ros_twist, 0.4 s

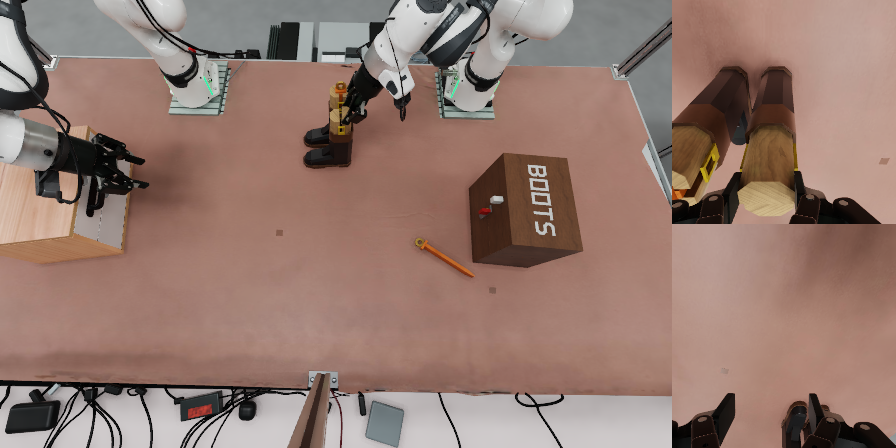R 489 -453 286, -19 44 -88, -94 -33 4, 66. L 272 51 248, 0 -41 -91, 100 3 -1, 46. Camera 836 32 936, -32 -1 -95, -2 100 0

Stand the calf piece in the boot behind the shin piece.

right_twist: {linear: {x: 0.000, y: 0.000, z: 0.000}, angular: {x: 0.00, y: 0.00, z: 0.00}}
right_gripper: {position: 0.066}
left_twist: {linear: {x: 0.000, y: 0.000, z: 0.000}, angular: {x: 0.00, y: 0.00, z: 0.00}}
left_gripper: {position: 0.005}
